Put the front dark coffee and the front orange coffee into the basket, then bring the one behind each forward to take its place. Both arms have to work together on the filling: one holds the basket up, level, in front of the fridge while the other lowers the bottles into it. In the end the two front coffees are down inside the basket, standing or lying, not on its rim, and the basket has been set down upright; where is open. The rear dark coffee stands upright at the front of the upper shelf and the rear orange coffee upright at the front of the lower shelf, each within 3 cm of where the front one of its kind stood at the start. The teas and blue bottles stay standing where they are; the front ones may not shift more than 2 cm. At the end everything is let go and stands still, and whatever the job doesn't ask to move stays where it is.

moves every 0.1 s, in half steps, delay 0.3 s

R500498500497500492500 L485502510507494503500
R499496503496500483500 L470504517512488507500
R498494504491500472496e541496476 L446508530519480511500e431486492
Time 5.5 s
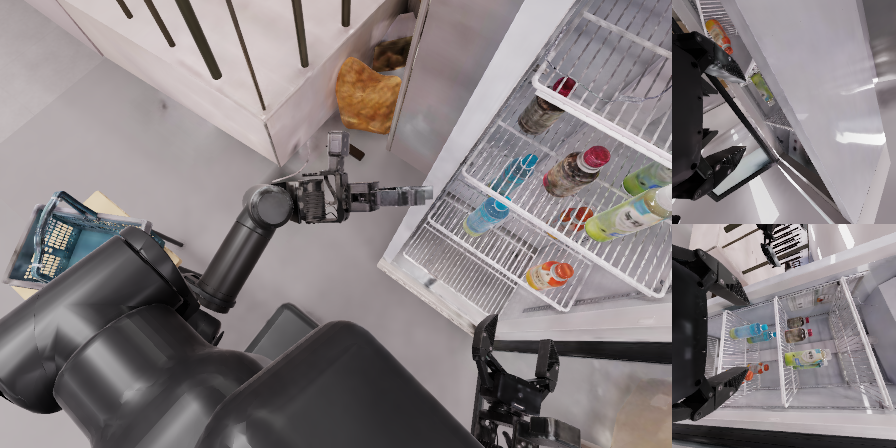C571 R587665264537513592590518461106e512635141 L547637313593466488464417457106e435652256

R499496506489500464500e556494469 L431510537525474513500e412478490
R494492509486498452492 L418518539531470518500
R494492509485500443494 L409518547535466520500
R497488509483500437491e548498486 L402514551536464519500e418460462
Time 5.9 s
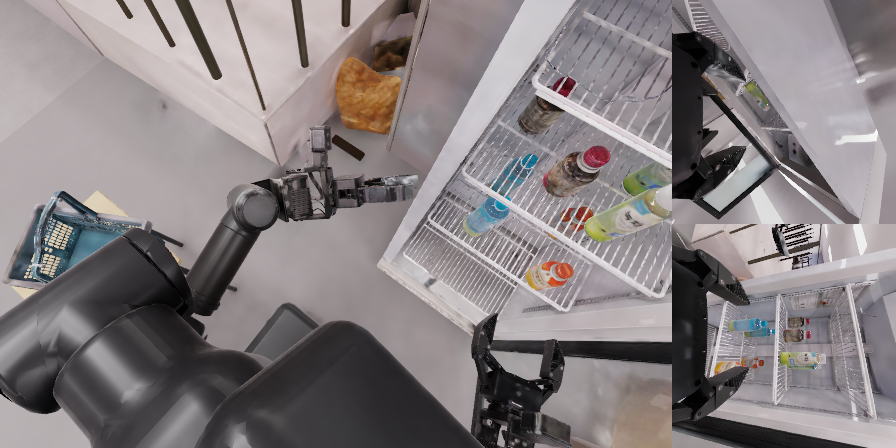C571 R588664264540511591592497460104e516635139 L538637319596473497476423441106e426649253

R499490510480500432494e555498486 L402514551535464520500e419456464
R496486512479498428491 L400520544534466523500
R498486511479500430494 L397516543535464525500
R499486510477502431491 L393514541534464526500e445450455
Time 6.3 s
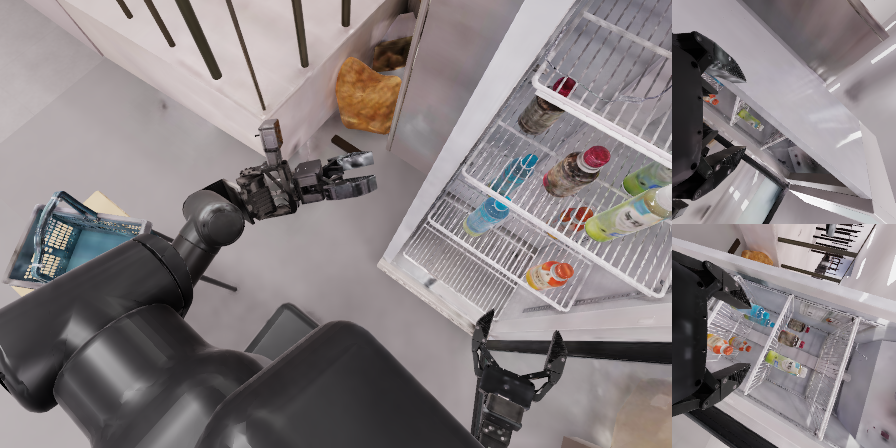C571 R588662266544504590578449464095e524634136 L519640330597484517504440420106e412642246

R502482511476502430493 L390510536534466526500e440442463
R501480513476502430491 L388514525532468531500
R503478512475504433494 L384512523531468533500
R503478512474506434491 L380508521529468534500e461438454
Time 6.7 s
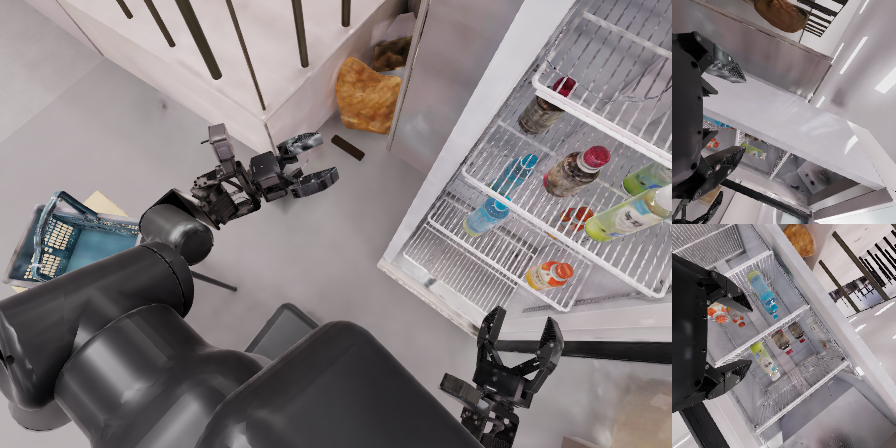C571 R587659268544496590538411477085e528635136 L497641339592494539535466413106e402633236

R504476514471506433494 L378506517528468536500e458430461
R505478516469508434491 L381510503526472540500
R505476516469508434494 L379506500524470541500
R504476514469508434492e515506509 L376502500522470541500e482430454
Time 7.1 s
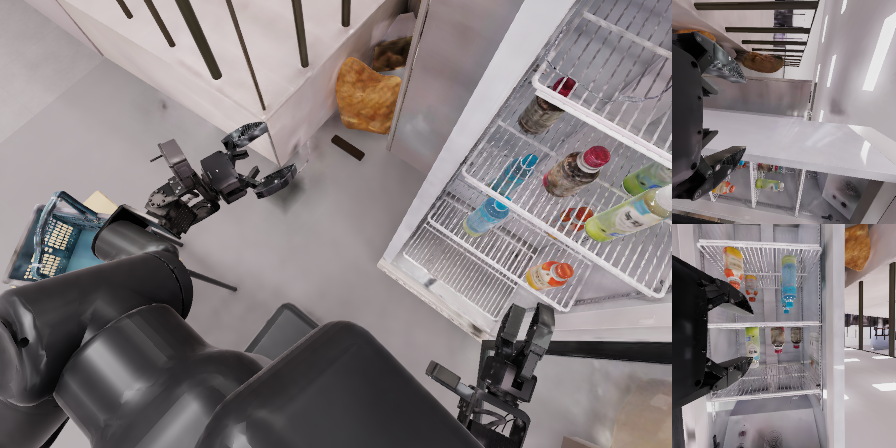C571 R589656270544492589487401498075e530636137 L473642343580504559560498420106e395622226

R506476513469510434494 L377500498522470541500e479428464
R507480515469510437492 L379506490521472544500
R507482515469510437495 L374504486521470544500
R511480521469508444494 L370502477517468544500e505432456
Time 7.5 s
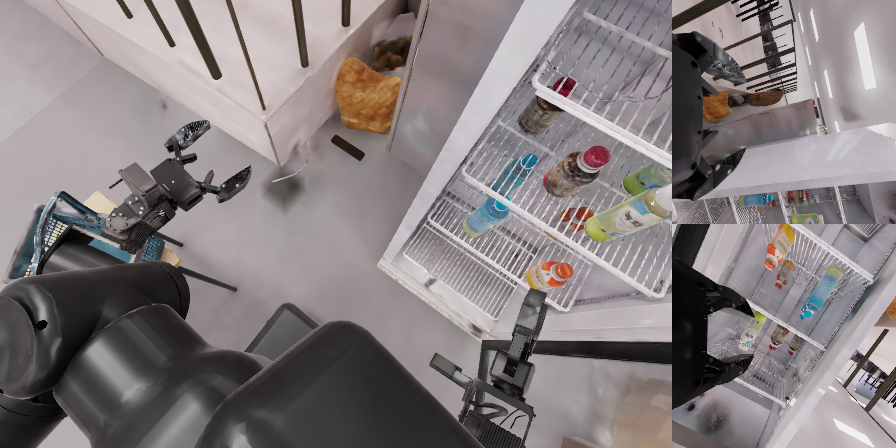C571 R590651273546491588441423523067e532637139 L449642344563512577571531437106e393610216

R514480529470508453500 L371500467512468545500e490408466
R519470547471504466495 L378504448504470547500
R521466562470500479500 L380502440502470547500
R526454576469498485500 L386506426496470545500e491356497
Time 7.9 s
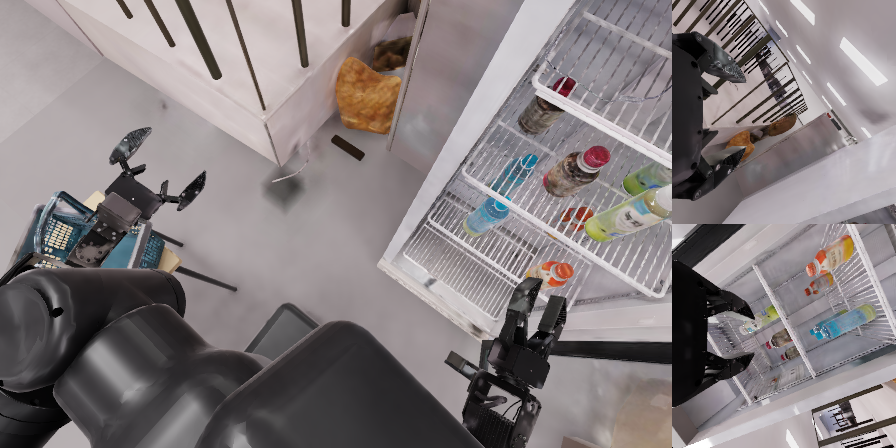C571 R593648277549493587418462543060e538639142 L423643340538517591569561460106e393595208

R528452587469498489500 L392510418493470545500e497356507
R532446596470498494500 L398512409489470543500
R534446600469498496500 L400510408488468541500
R535442599472498497500 L400514405487470539491e513414516
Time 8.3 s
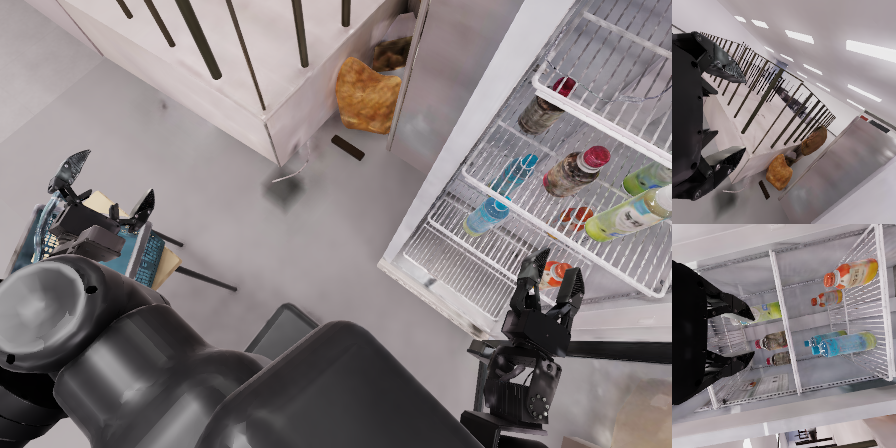C571 R598644291549511587415483550057e552642155 L398642326508523597552582476106e392571205

R536448596470498498500 L408518402487472535491e509436518
R529460574477500498500 L414528396485472531476
R521466555487500499500e544466590 L417534394482472528480
R509490528493500500500e529476538 L424534401484474523471e500486507
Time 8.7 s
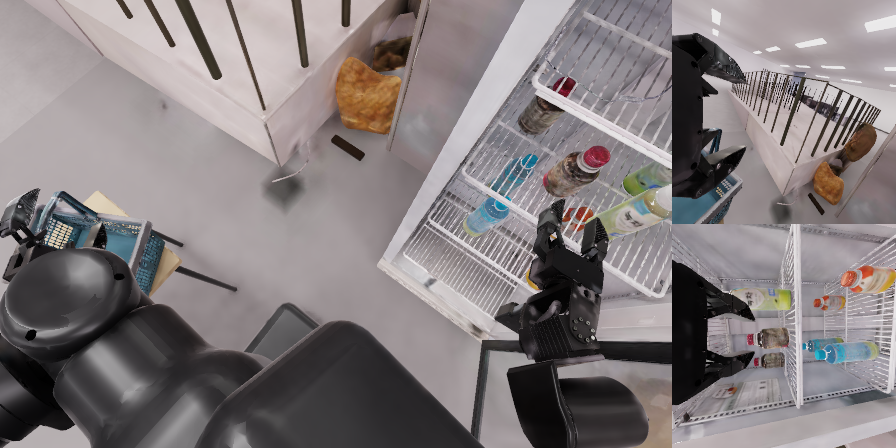C571 R605637310548533581415496552057e567644181 L377644308479528594531593480101e395554207

R505494508 L435532411486478519480e492492513
L455526434489484512482
L468520451491490508489
L485510477496494505494e486496516
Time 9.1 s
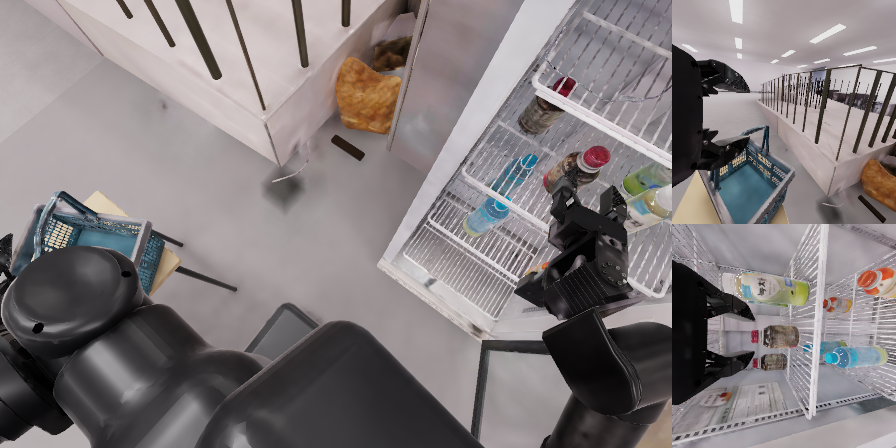C571 R608633317549537579415500552057e573640196 L361650289457531585518595475070e396550207

L496504491e485496517
L503504498
L500502496
hold
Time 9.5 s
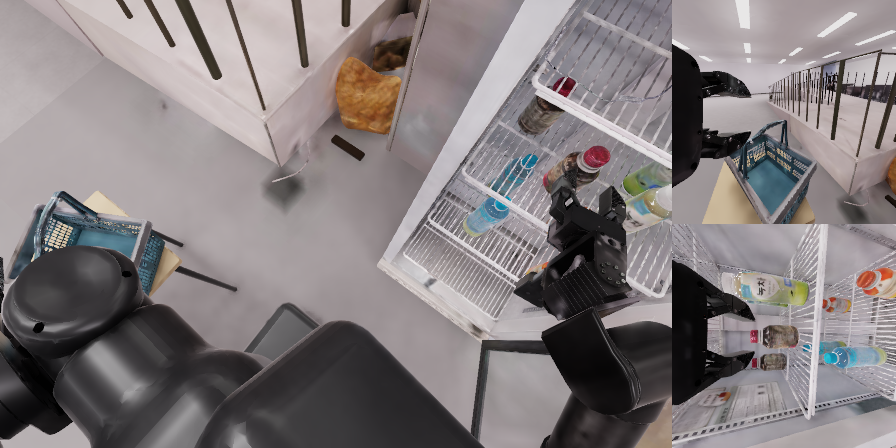C571 R608633317549537579415500552057e573640196 L357652283452532582516595472060e395550209

hold
R509500518 L499506506500492500500
R520502535 L497510514501484502500
R525500546 L503516534504474502500e474544507
R527502549 L502520544507466503500e464572511
R525500546e526474529 L512526559507462500500
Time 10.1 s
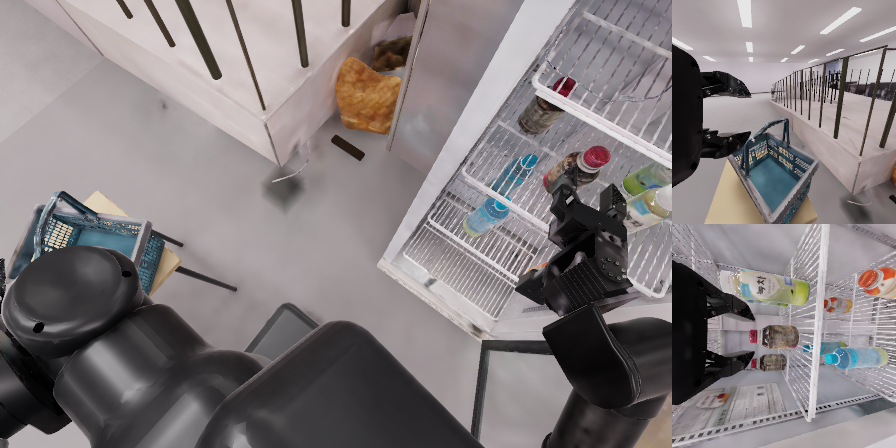C571 R610633320549537579415500552057e575638198 L356653283447532578517595472060e393554209

R523500542e526472526 L506528558507456503500
R523502535 L509524566511454502500e495698508
R518502531 L509524566511454502500e517720534
R508500519 L508524571511456502500
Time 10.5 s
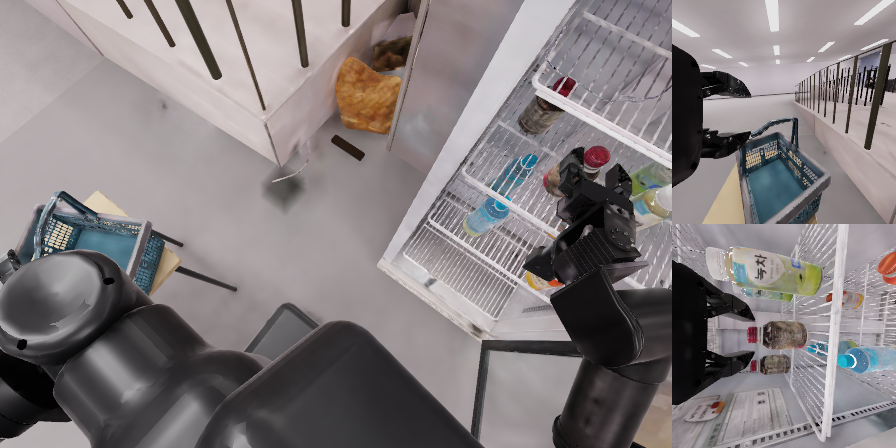C571 R615633330549537579415500552057e578634204 L354659290424529558520596478060e391576210

R502498506 L505526563514452503500
L502530554520464501500
Re511492495 L492516536513478501500e521572555
Re511492495 L499508517505492497500
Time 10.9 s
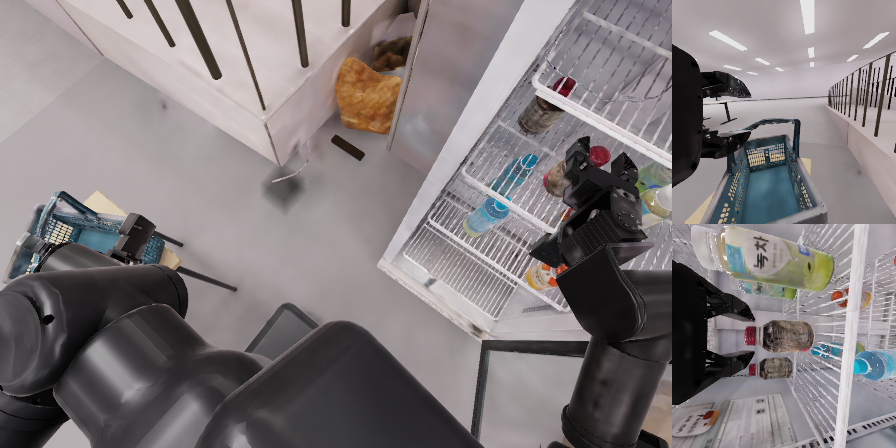C571 R617634333549537579415500552057e580632207 L356665300409524533522597489060e395613216

L497498502
L498496501
hold
hold
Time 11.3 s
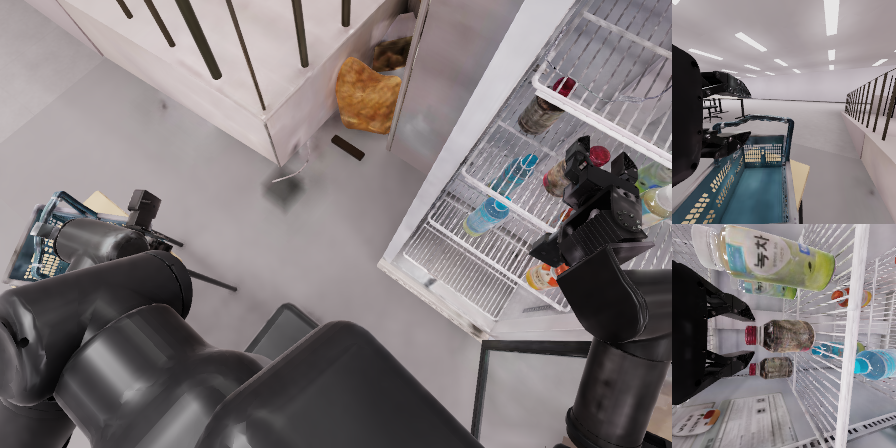C571 R617633333549537579415500552057e581631207 L355667304406522525522597496060e398625224

hold
hold
hold
hold
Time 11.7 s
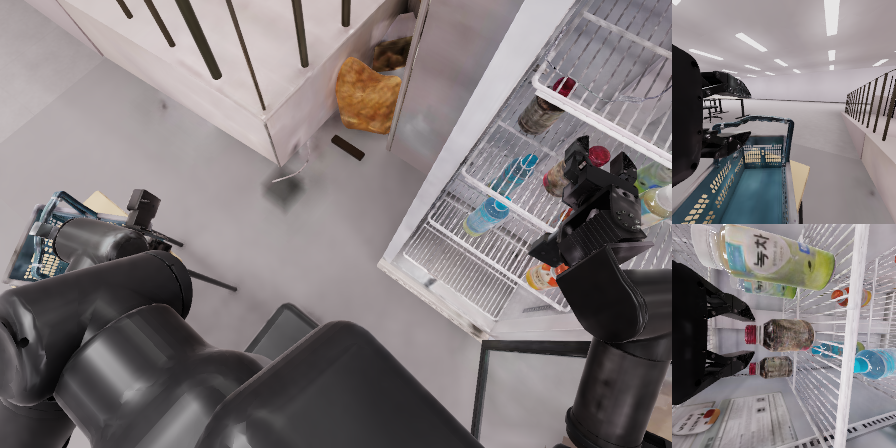C571 R617634334548537579415500552057e581631207 L354667304406522525522598497060e398625224

L482508509498502501500
L463514517498504501500
L452518517498506504500
L450520515495506503500
L457520514495506503500e477480515
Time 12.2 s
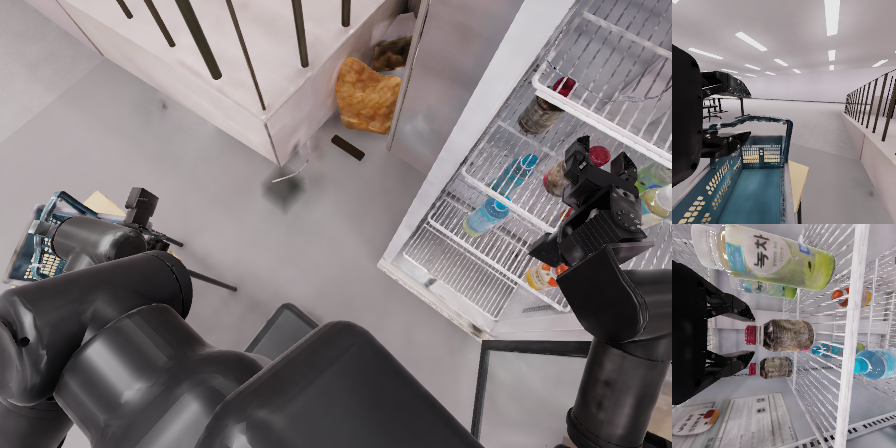C571 R617633334548537579415500552057e581631207 L351668306406522526522598497060e395623226

L461516513497504502500e484486513
L481514503
L493504500
hold
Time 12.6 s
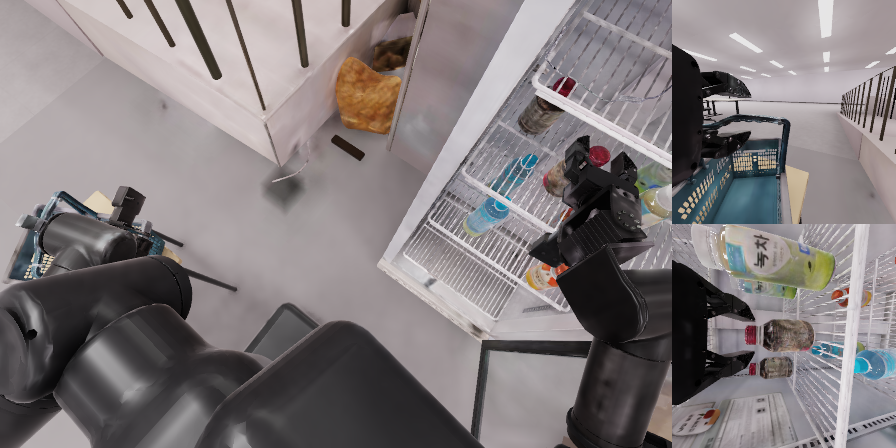C571 R617633334548537579415500552057e581631207 L342671310407521529520598495060e389618229

hold
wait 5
R500500500500500500460 L500500500500500500460
R500500500500500500460 L500500500500500500460
R500500500500500500460 L500500500500500500460
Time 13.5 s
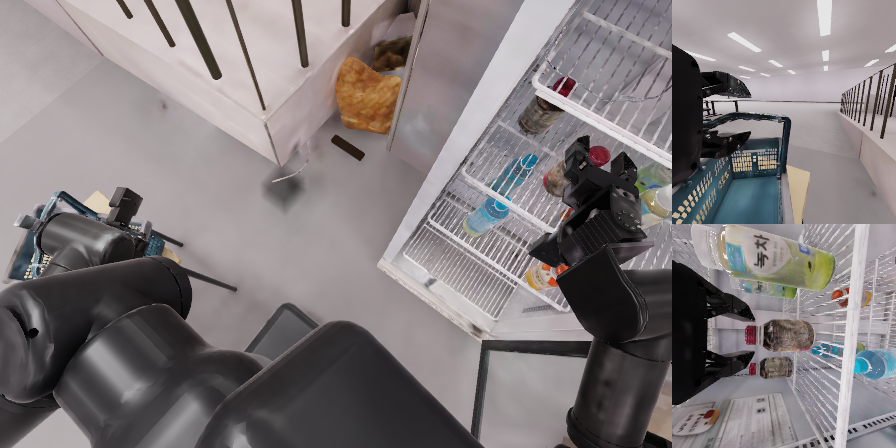C571 R617633334549537579415500552057e581631207 L341672310407521529520598494060e389617230

R500500500500500500464 L500500500500500500468
R500500500500500500464 L500498500501500502479
R500500500500500500464 L500498500501500502484
L500498500500500500484
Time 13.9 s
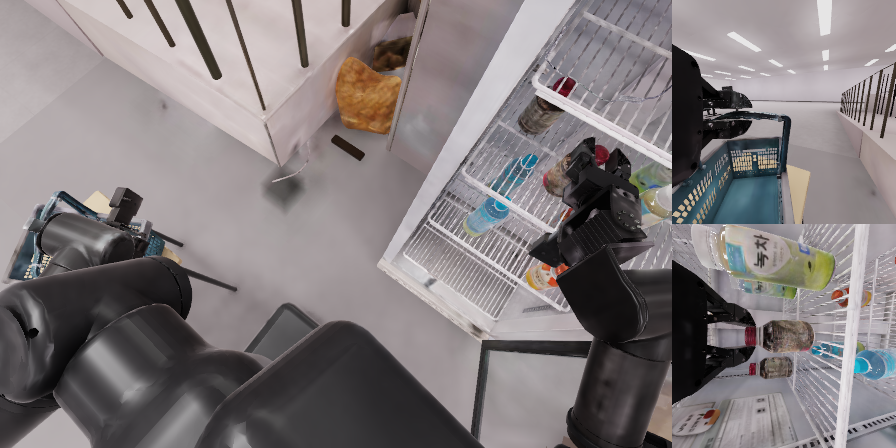C571 R617633334549537579415500552037e581631207 L341672310407521529520598494016e389617230

L500500500500500500485
L500474500
L500450500
L514434510501506502490
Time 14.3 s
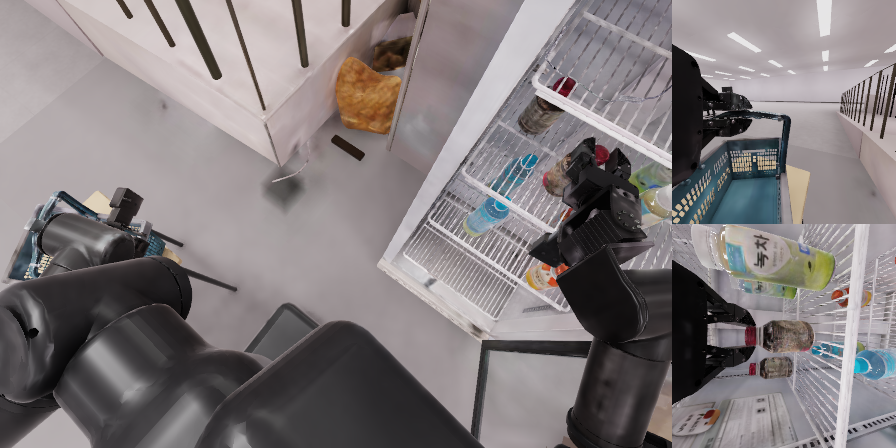C571 R617633334549537579415500552036e581631207 L341672310407521529520598494016e388617230

L528432518502512503490
L566458531502526503490
L594482542502538503490
L615500549500546500490
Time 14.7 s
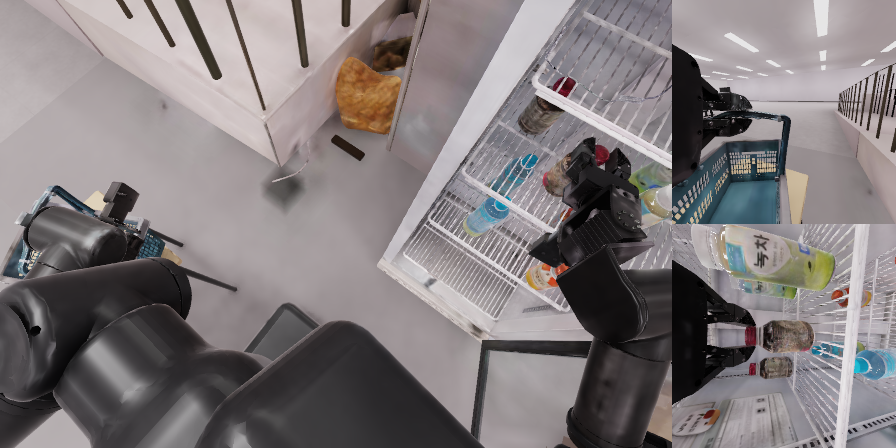C571 R617633334549537579415500552036e581631207 L345662312408521533520598492015e387613228

Re509492496 L620500549500546500490
Re511492495 L621500548499548503490e479478526
L621502543499548503490e480482532
L620502534500546500490
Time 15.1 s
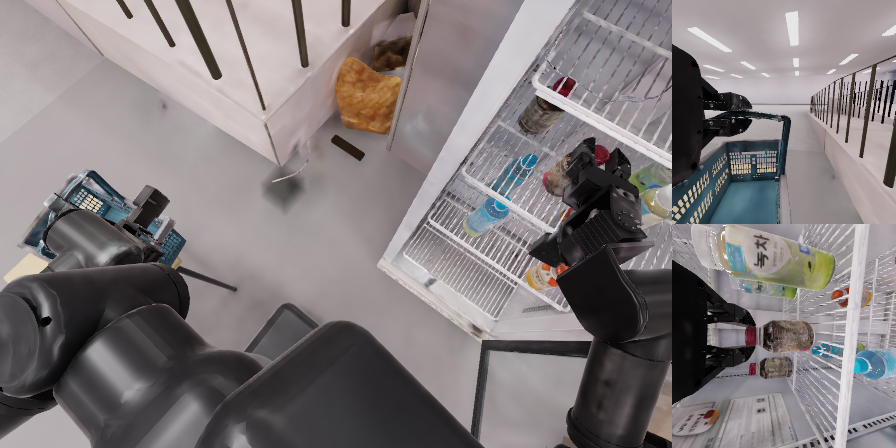C571 R617633334548537579415500552036e581631206 L366659321422519559516598489015e383607231

L615502530500548500490
L607502519498548501490
L604504509498548501490e478464547
L595502500498548501490e484460541
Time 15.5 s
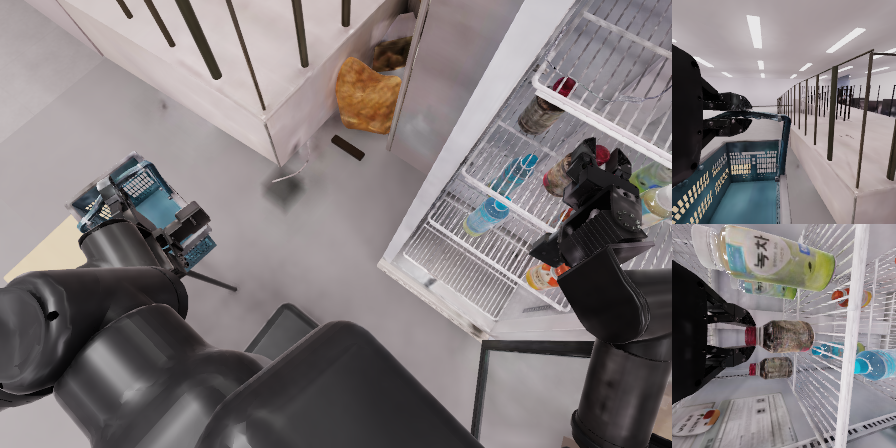C571 R617633333549537579415500552036e582630206 L391658330446517583510599486015e378602239

L591504489498546501490
L581506481498546501490
L576504477498548501490
L570504471497546502490e493452548
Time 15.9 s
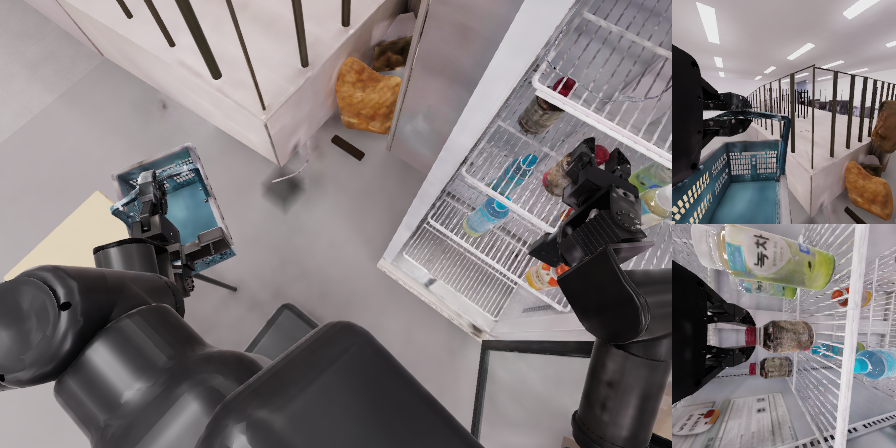C571 R617633334548537579415500552036e582630206 L411658331477517596504599484015e373593251

L569504470498546501490e497460540
L566504469498546501490
L565506472497546502490
L566502474499546503490
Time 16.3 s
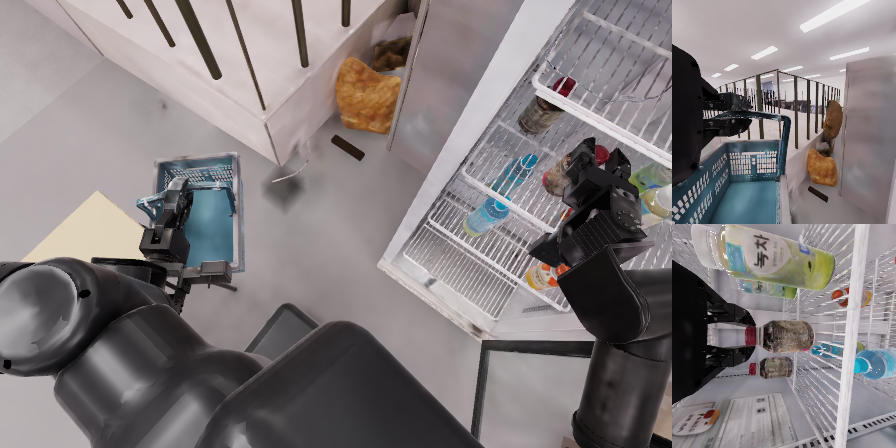C571 R617633334548537579415500552036e582630206 L428658327511516598499599484015e372584264

L567500475501548502490e510474548
Re508494497 L569500477500548500490e511476538
Re508492497 L564500478500546500490
R497482495 L569500477501546502490
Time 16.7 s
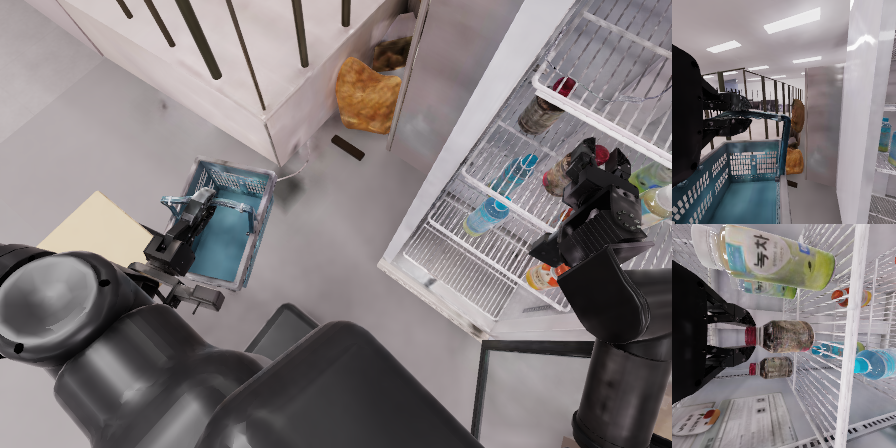C571 R617633334549537579415500552036e583630206 L442659320544518588492598484015e374578276

R492466491 L570500476501546502490
R477468468503494501490 L574498474502546499490
R463480443504490500490 L575498475502546499490
R452498415503488498490 L577498476500546500490
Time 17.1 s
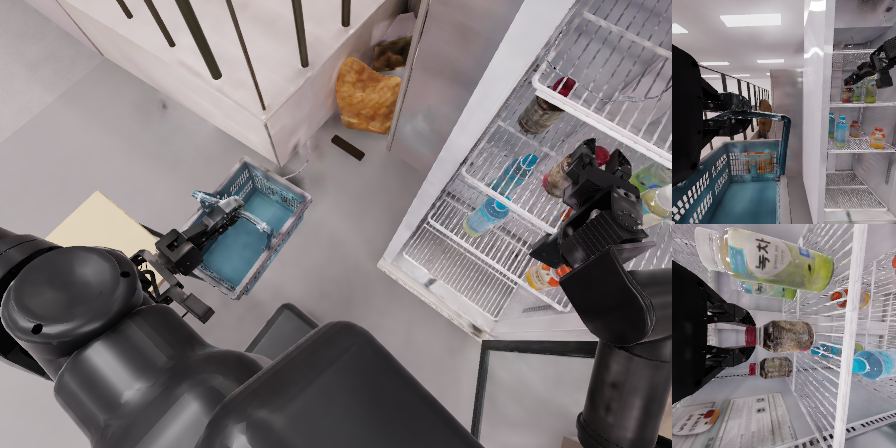C571 R617631332549538579415500552036e584630203 L457659315571518568487598487015e376574284

R439500402505486497490 L580494477502546499490
R433500396505484497490 L583494477503546498490
R428500396506484498490 L586494478503548498490
R427510409506476498490 L586494478503546498490
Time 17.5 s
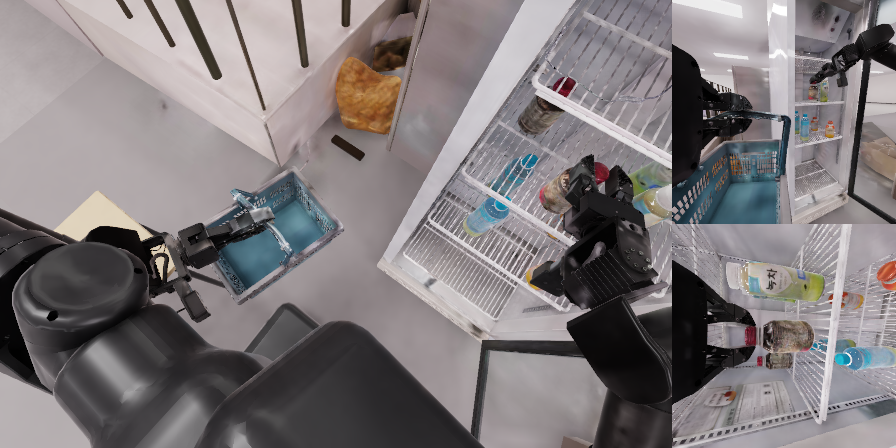C571 R609629320543535583411500546036e584631192 L470660309588519544484598491015e379573290

R418524422504466500490e500454360 L587492479503546498490
R429532446503464501490e502448389 L591490479503546498490
R436538468501462502490 L593490482503546498490
R443540478501462502490 L592490481502546496490
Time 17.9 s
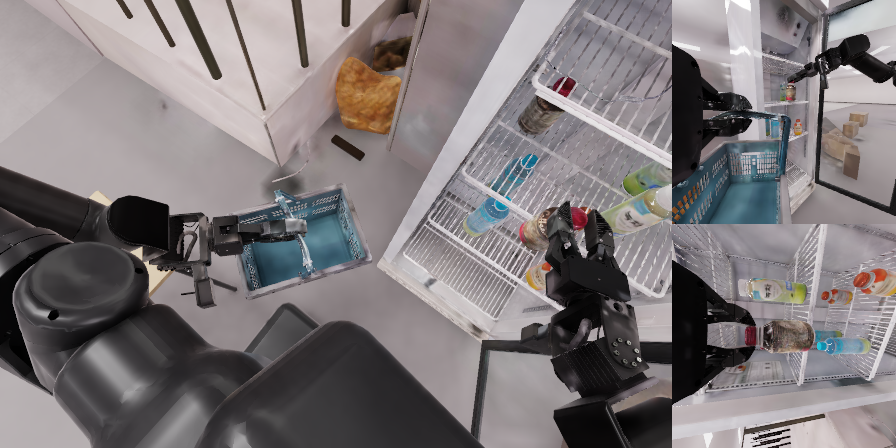C571 R593630299527530592404500528036e583629164 L489660301598519508481598497015e383577297

R446540480501462502490 L591490482504546495490
R448542482501462502490 L592490481502546496490
R448542482501462502490 L593490482502546496490
R445542481501462502490 L595488481502546496490
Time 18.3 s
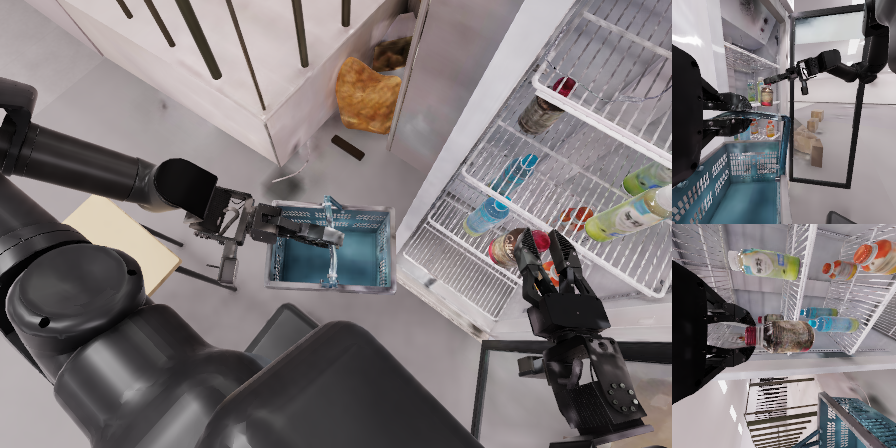C571 R580637294499527596400500499036e584621150 L507660295595519474482598504015e394585309

R448540482501462502490 L595490481503546498490
R450538482502466503490 L589490483502542496490e641512559
R455534486502468503490 L586488485502538496490e645502547
R465524490501476502490 L561496487503528501490
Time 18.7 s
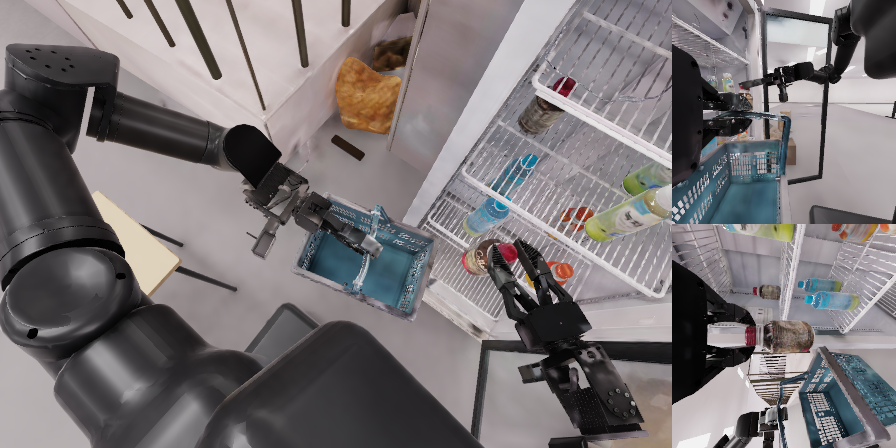C571 R568644290471526592405500470036e584618147 L524661289580519443484598510015e415592323

R478514495501484502490 L545496492502520499490
R487504499501492502490 L519498497500510500490
L510496501
L502496503
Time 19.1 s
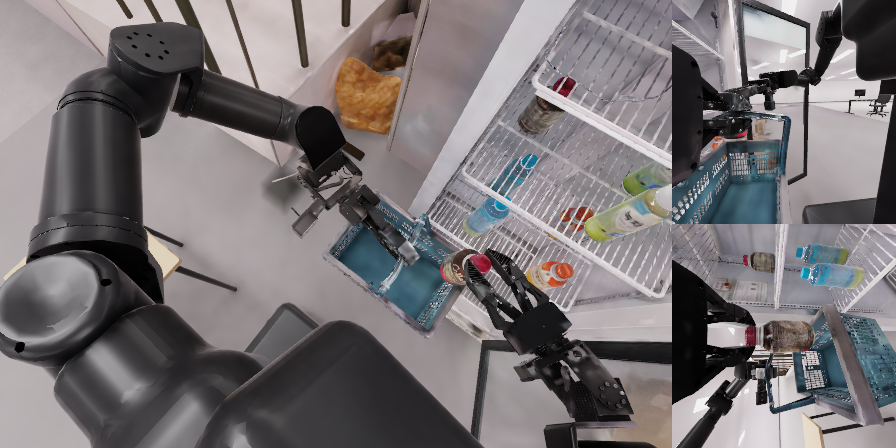C571 R561650287454525585412500452036e584620149 L537660286566518427488598513015e436594330

L502496503
L501496502
L503496501
L503496501
hold
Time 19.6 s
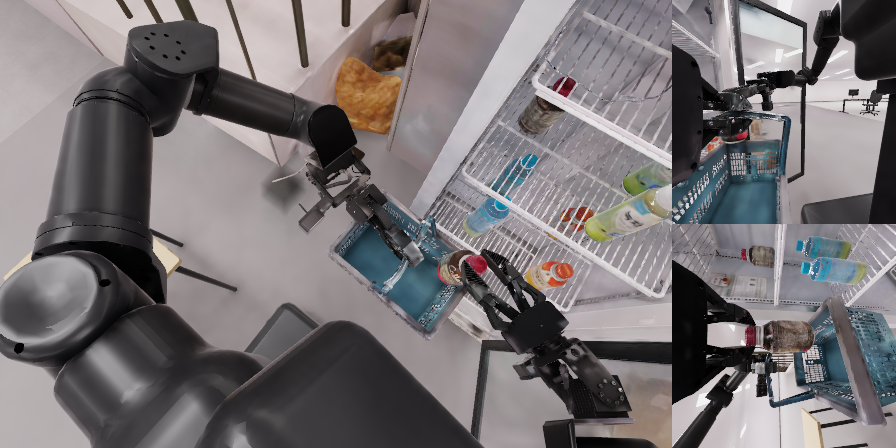C571 R560650287453524585412500452036e584620149 L538660286565518426488598514015e440594330

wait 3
R494524506496500498490
R490546511493500497490
R484576520490502495490
R480594525486504493490
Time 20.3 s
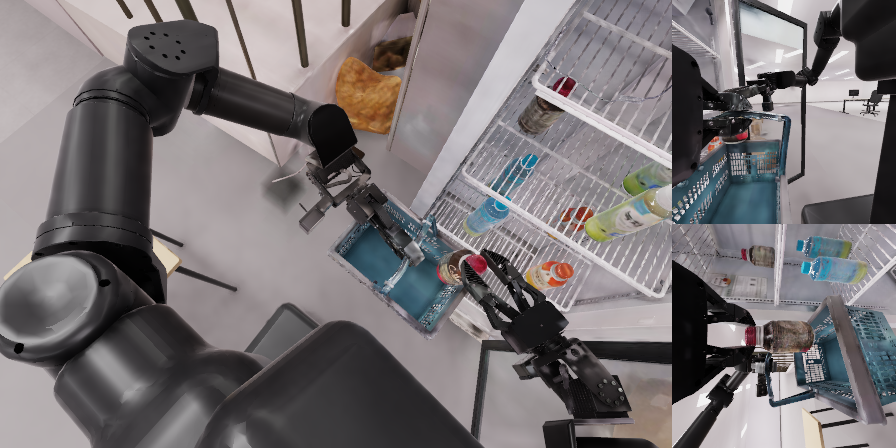C571 R560651288453525585412500452036e584622150 L538659287565518427488598514015e440594330

R474598526485504495490
R475596528485502495490
R475578528488502496490
R476558525492502495490
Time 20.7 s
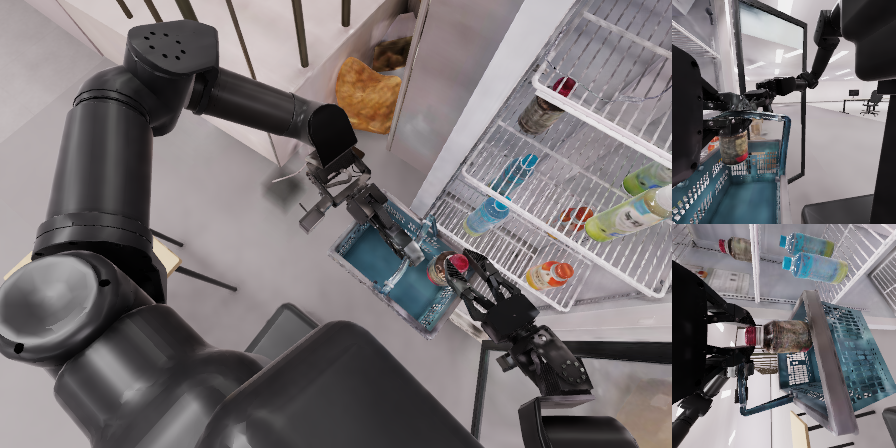C571 R557669293457535583411500454036e581628156 L538659287565518427488598514015e440594330

R475546524493500497490
R475544524
R474540529496500498490
R471540528
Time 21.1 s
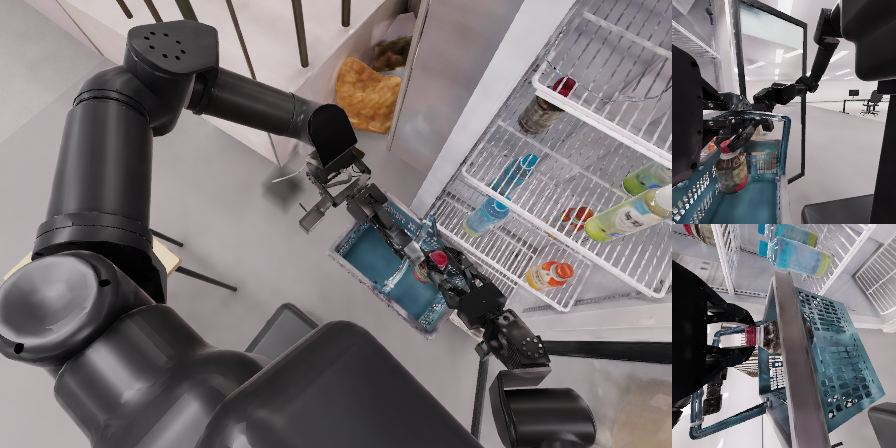C571 R551682298459542581411500455036e577635164 L538659287565518427488598514015e440594330

R473532525496500498490
R477532520
R487518513
R495508503
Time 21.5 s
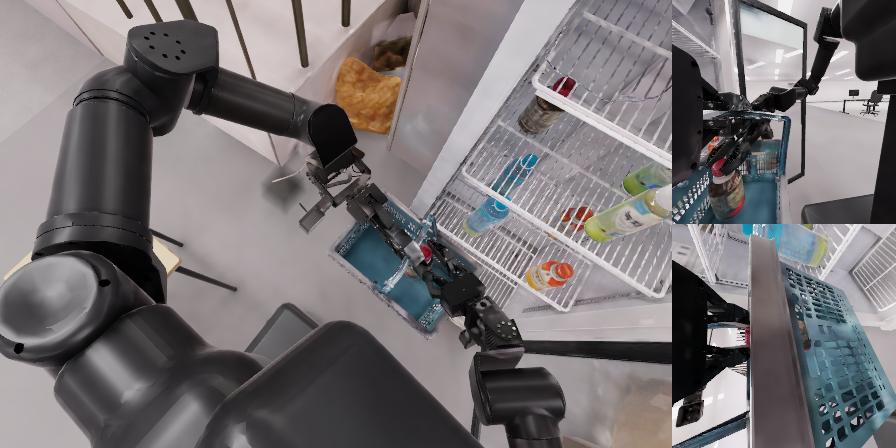C571 R546690303459544580411500455036e574639170 L538659287565518427488598514015e440594330

hold
hold
hold
R501500502498500501517
